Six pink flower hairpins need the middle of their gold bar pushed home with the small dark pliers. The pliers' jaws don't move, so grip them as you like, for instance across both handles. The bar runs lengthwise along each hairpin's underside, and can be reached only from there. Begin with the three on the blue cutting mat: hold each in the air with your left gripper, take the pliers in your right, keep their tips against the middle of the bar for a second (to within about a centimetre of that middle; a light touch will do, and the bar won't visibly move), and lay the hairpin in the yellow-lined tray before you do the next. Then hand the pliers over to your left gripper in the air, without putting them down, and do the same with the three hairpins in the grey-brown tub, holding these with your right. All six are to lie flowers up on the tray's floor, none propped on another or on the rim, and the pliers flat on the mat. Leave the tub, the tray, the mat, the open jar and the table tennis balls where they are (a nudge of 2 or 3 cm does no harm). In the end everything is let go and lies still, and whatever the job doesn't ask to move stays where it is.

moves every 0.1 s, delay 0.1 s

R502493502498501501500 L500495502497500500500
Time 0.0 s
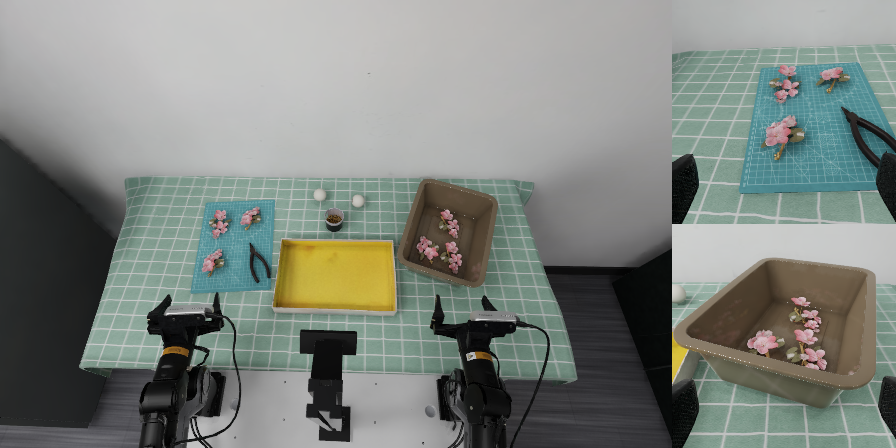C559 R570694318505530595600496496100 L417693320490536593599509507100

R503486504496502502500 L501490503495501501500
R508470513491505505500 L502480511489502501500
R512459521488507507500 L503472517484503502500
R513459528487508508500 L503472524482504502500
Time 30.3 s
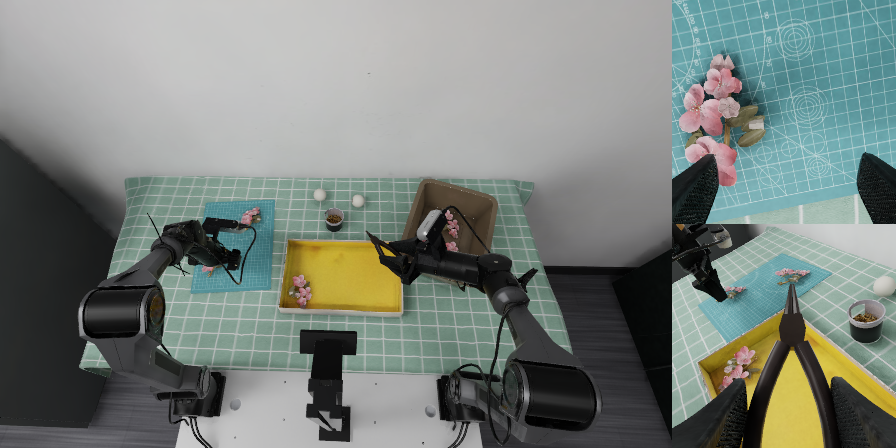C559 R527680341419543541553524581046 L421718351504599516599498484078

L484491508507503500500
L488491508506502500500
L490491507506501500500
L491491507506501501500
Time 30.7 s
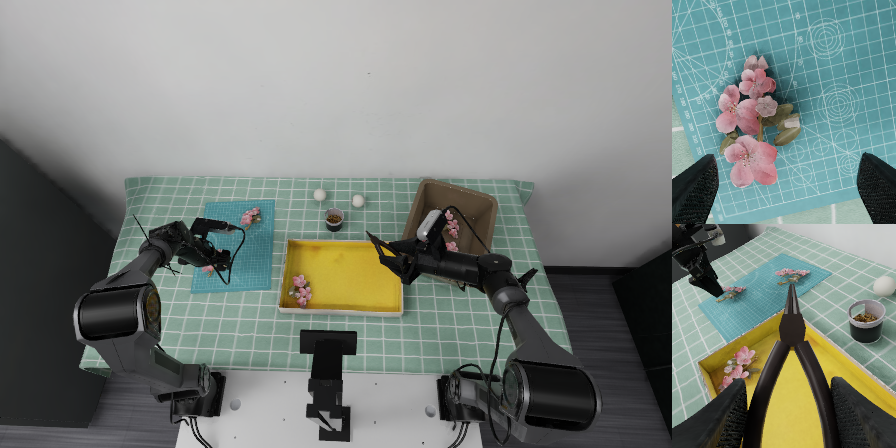C559 R527680341419543541553524581046 L415718351505598518598498481078

L492492506506501501500
L492491506506501501500
L492491507506501501500
L494491507505500500500
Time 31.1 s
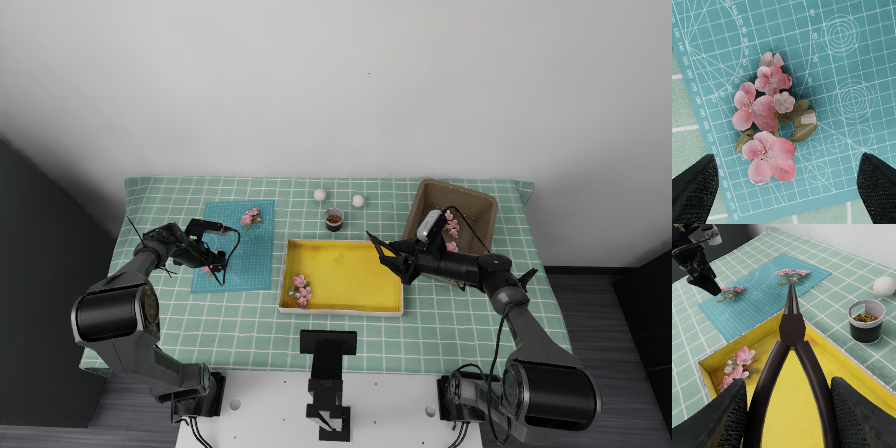C559 R527680341419543541553524581046 L412718351505598520598499480078

L497491507505500500500
L499491507504500500500
L500491507504500501500
L500491507504500501500
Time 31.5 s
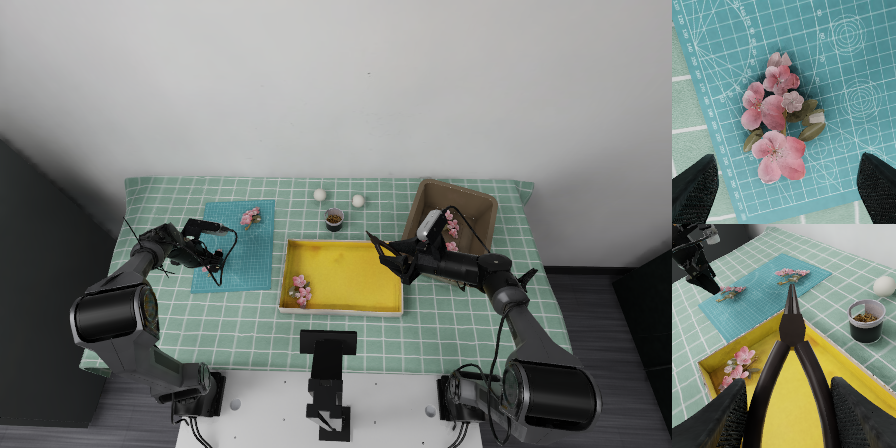C559 R527680341419543541553524581046 L411718351506598521598499479078

L500492507504499500500
L499493506504500500500
L500494505
L500496504
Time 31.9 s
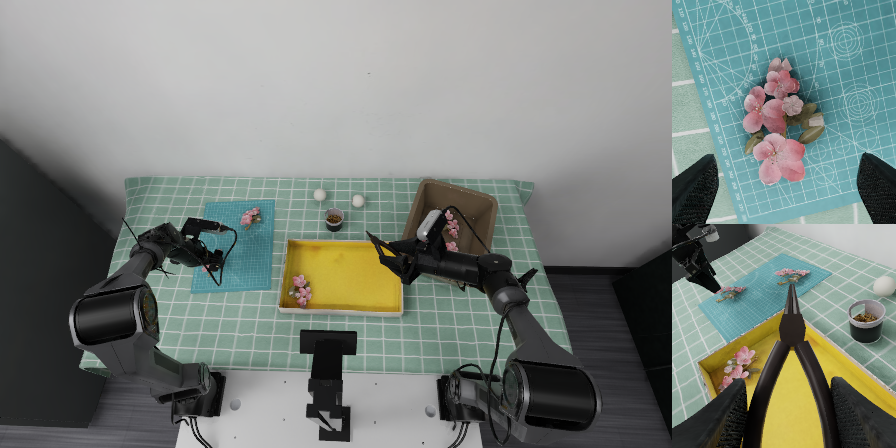C559 R527680341419543541553524581046 L411716352506597523598499479078

L500498503
L500499502
hold
hold
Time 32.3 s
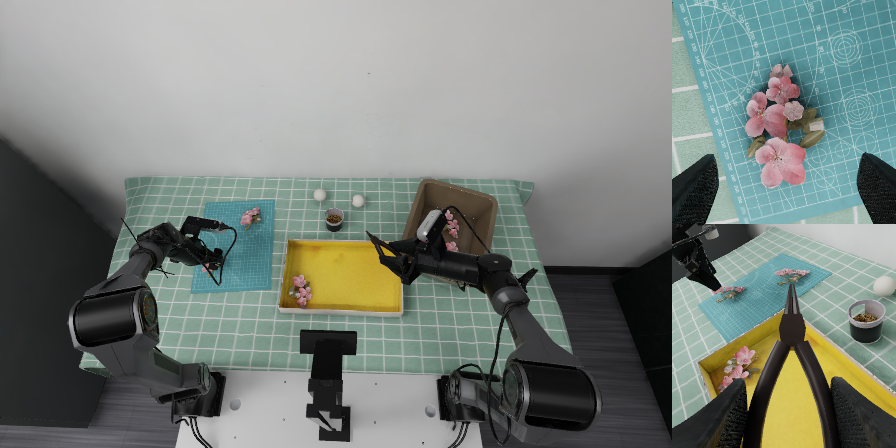C559 R527680341419543541553524581046 L411716352506597524598499479078

hold
L500506503
L500512505
L500520507
L500525506
L502525505
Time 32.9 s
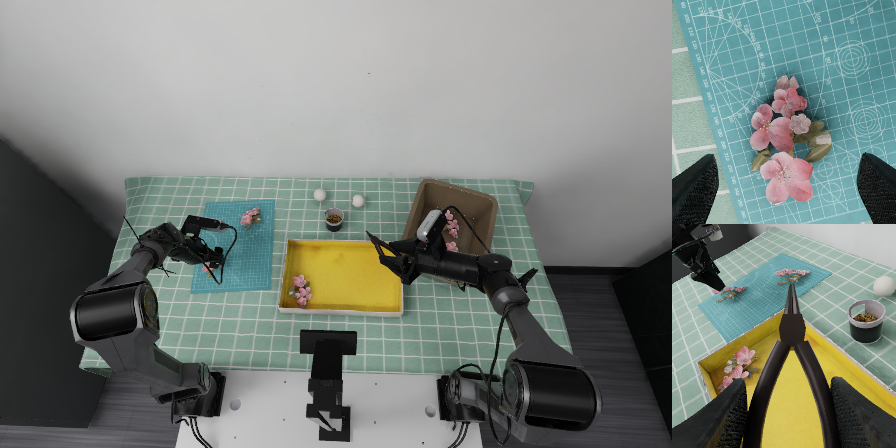C559 R527680341419543541553524581046 L410718355505596526598500480078

L503522503
L503520501
L503516498
L503515497497500500500
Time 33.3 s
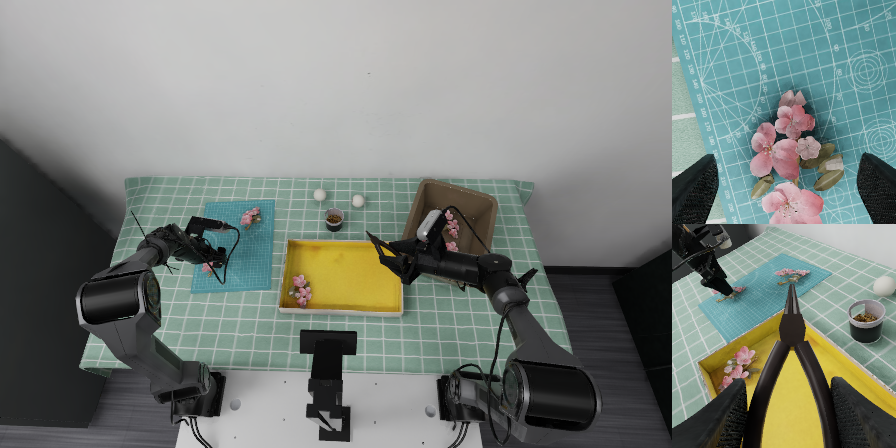C559 R527680341419543541553524581046 L410723357505596527598500480078

L504515497497500500500
L504516496497500500500
L503517496497500499500
L503515496497500499500
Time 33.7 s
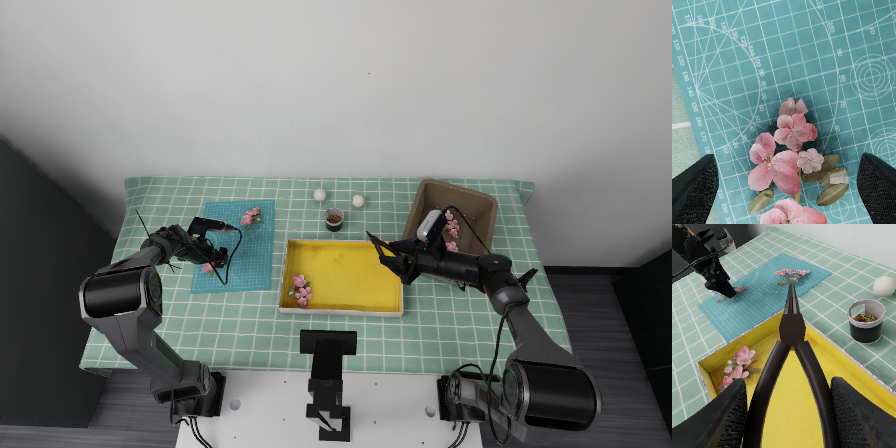C559 R527680341419543541553524581046 L410725359504596527598501480078

L503513495497500499500
L503510494497500500500
L503509494497501500500
L503509493496501499500
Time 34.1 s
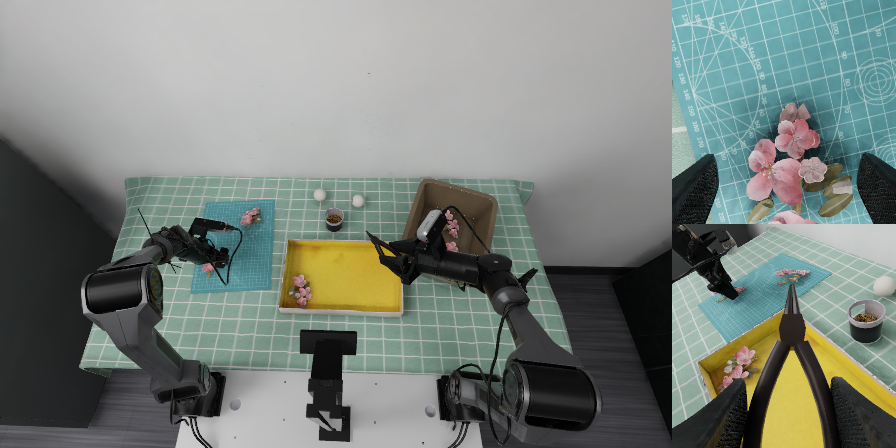C559 R527680341419543541553524581046 L410727359505596527598501480078

L502509493496501499500
L502507493497501500500
L502504495
L501502497
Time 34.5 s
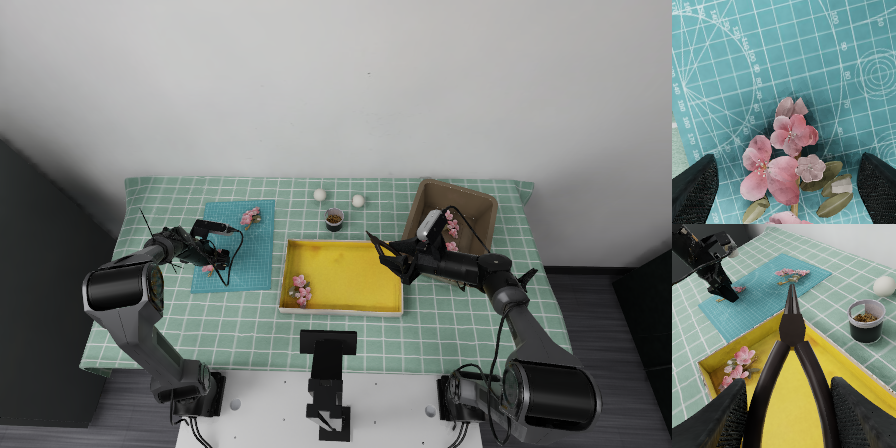C559 R527680341419543541553524581046 L411728358505597525598500480078

hold
hold
hold
L500500500500500500468
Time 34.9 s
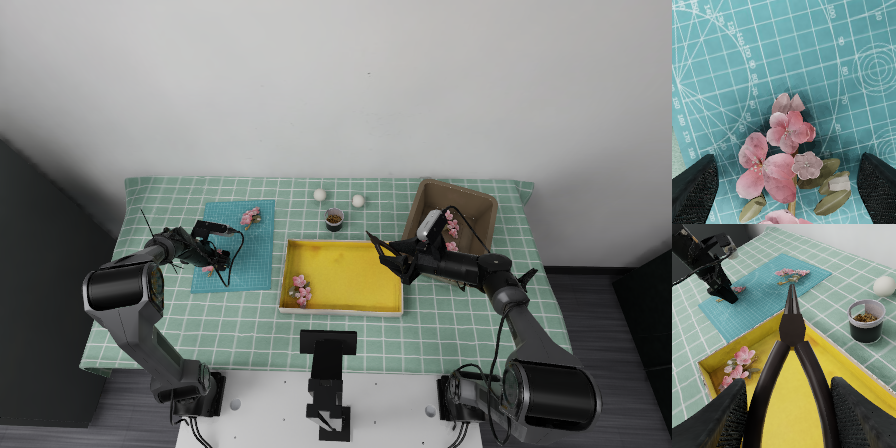C559 R527680341419543541553524581046 L411729358505597525598500480078

L500500500500499499468
L501500500500499499483
L500500500500500500488
L500500500500500500488
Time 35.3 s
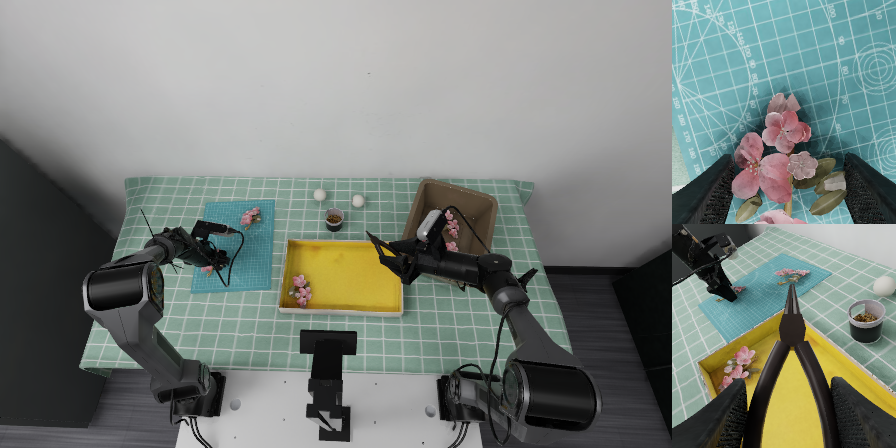C559 R527680341419543541553524581046 L411729357505597525598500479059

L500500500500500500488
L501492500
L501484500
L510473500500499496490
L519463502501498494490
L518468504502498494490
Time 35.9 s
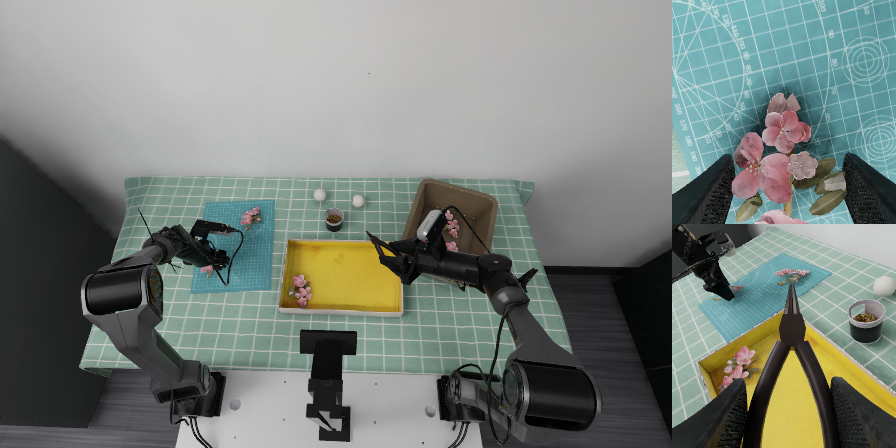C559 R527680341419543541553524581046 L413725356507597522598497480059

L527475504501498491490
L535480503501497488490
L543480503501496486490
L532483503502497490490
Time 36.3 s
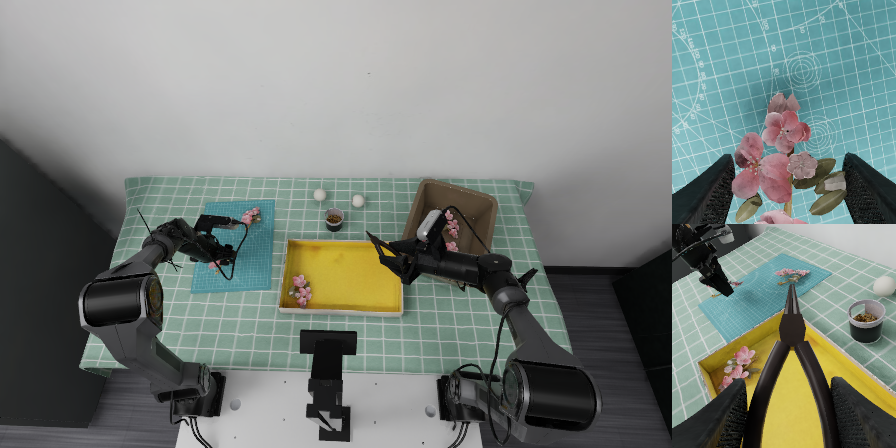C559 R527680341419543541553524581046 L422719355516597520598487483059

R497501498500499500490 L532482503501497489490
R495502496500498500490 L536481502501497487490
R493503495500497500490 L543479501501497485490
R494502496501497500490 L534482502501498488490
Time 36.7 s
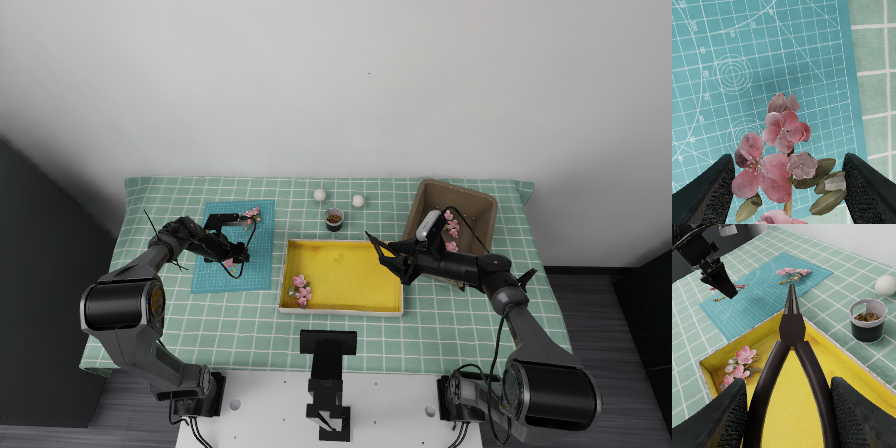C559 R526680340419543540553524581046 L433716354528594519596475486059

R489503492501494500490 L534481500501498488490
R483505487501492500490 L536479499500498487490
R479506483501490500490 L542476498500498485490
R484505487500492500490 L533479499500499488490
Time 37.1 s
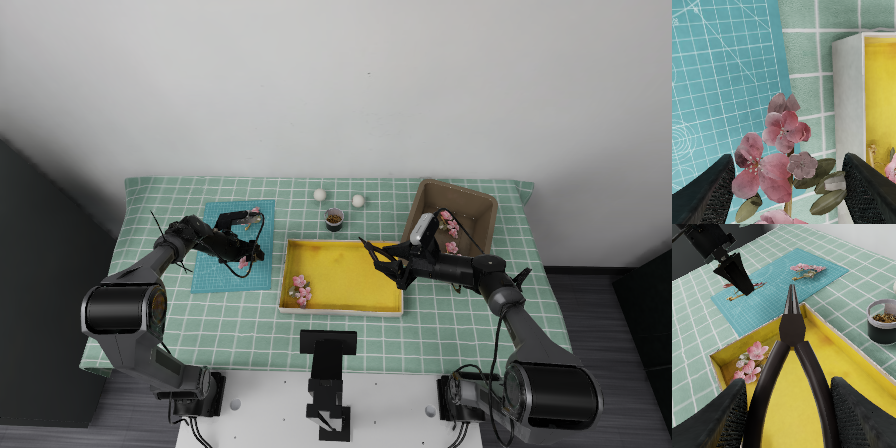C559 R523681337417543535547522585046 L444712353540590517592462489059

R484506488500492500490 L533477498500499487490
R482507486500491500490 L536475497500499486490
R480508482500490500490 L541472495500499484490
R485507487500493500490 L533476497500499488490
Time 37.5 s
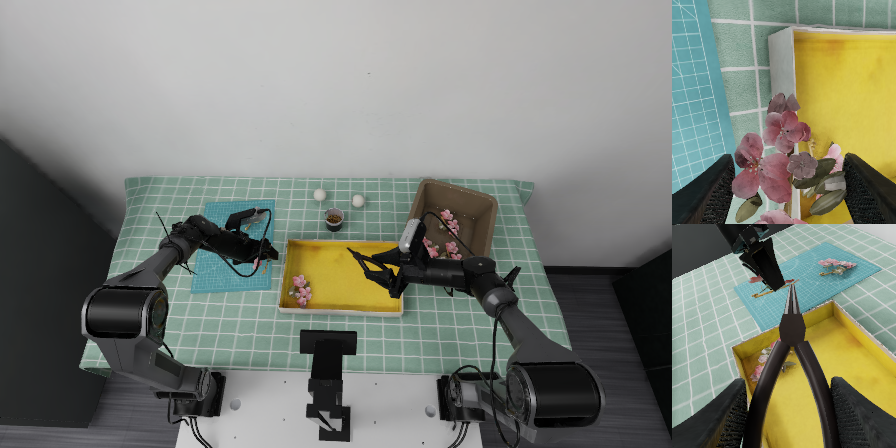C559 R517682332414543527539521590046 L455708351552584514586449491059

R489506491499495500490 L532475495500500487490
R492505494499496500490 L534473493499500486490
R492505494499496500490 L539469492499500484490
R494505495499497500490 L530474493499500487490
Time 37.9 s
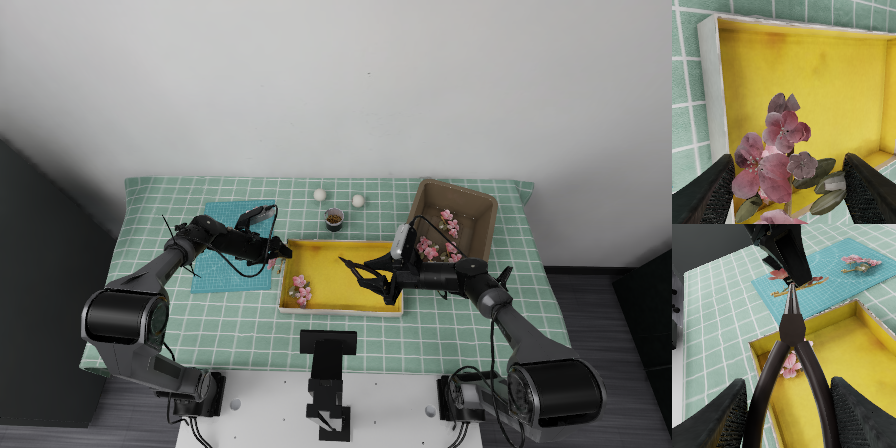C559 R513683329412543522533521592046 L465702348563577512578438494059

R496504497 L529473492499500487490
R498504499 L531470491499501486490
R498504500 L535466488498502484490
R498503501 L527472491499501487490
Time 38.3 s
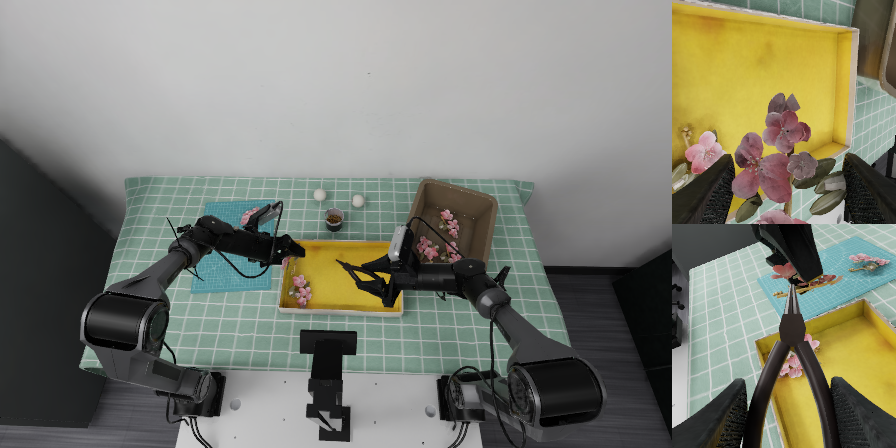C559 R512683328412543520531521593046 L475695345572568509569428496059

R498503501 L524473492499501488490
R499502501 L521474492499501489490
L521474491499501489490
L519475492500501490490
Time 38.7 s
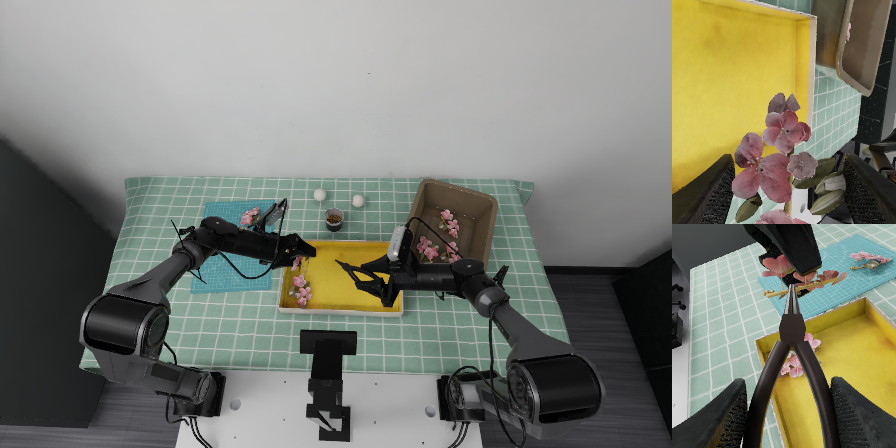C559 R512684328412543520531522592046 L482690342580560506560420499059

L516478493500501491490
L513481495500501493490
L510483495500501494490
L509483496501501494490
